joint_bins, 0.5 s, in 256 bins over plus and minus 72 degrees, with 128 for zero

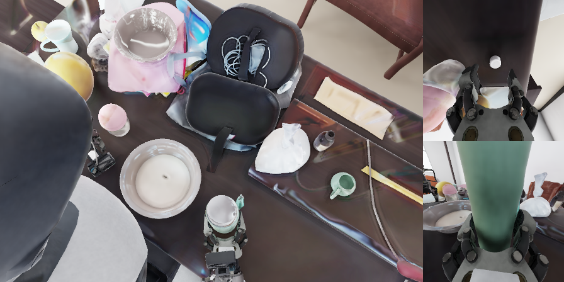R joints -122 -45 69 -98 -76 -3 -58, 244 -181 127, 76 61 22, 61 -79 6, 87. L joints 3 -21 37 -131 59 -27 -53, 188 265 52, 0 0 -100, -96 29 0, 61. Camera 151 -205 1007, 27 17 -95, 55 -84 0

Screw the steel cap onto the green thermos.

128 128 128 128 128 128 128 254 128 128 128 128 128 128 128 128
